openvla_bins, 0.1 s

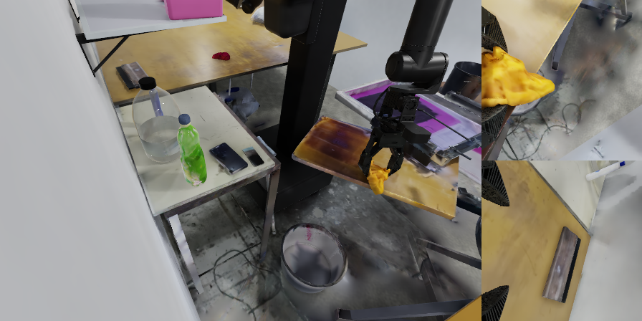R -342 -806 1356, -42 90 -8, -85 -37 39, 95. L 448 53 801, -1 89 46, -100 0 -2, 64. Camera 645, 0 -70 -71

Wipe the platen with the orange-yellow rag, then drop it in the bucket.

128 128 128 128 128 128 255 144 134 122 124 127 129 167
